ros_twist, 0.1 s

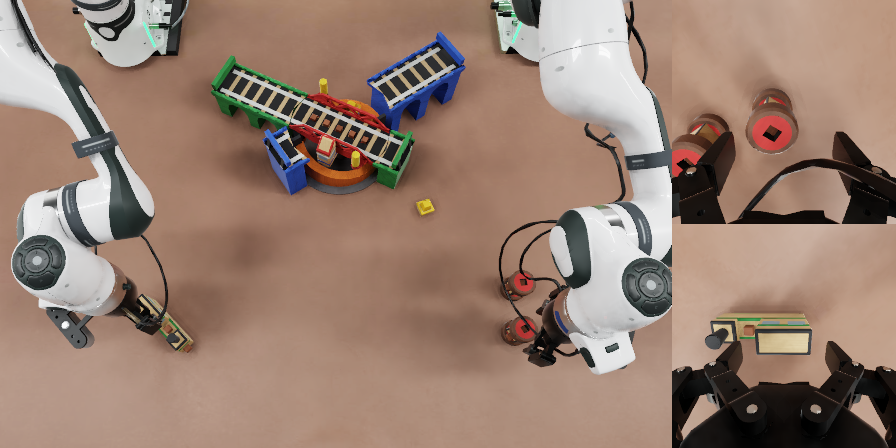R 695 -373 96, 0 0 -100, -69 -72 0, 87. L 747 384 113, 5 -4 -100, 90 -44 6, 77. Camera 859 22 1059, -33 -1 -94, 0 100 -1

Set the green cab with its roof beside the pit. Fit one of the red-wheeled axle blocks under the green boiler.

right_twist: {linear: {x: 0.000, y: 0.000, z: 0.000}, angular: {x: 0.00, y: 0.00, z: 0.00}}
right_gripper: {position: 0.088}
left_twist: {linear: {x: -0.049, y: 0.060, z: -0.007}, angular: {x: -0.53, y: -0.40, z: -1.30}}
left_gripper: {position: 0.055}
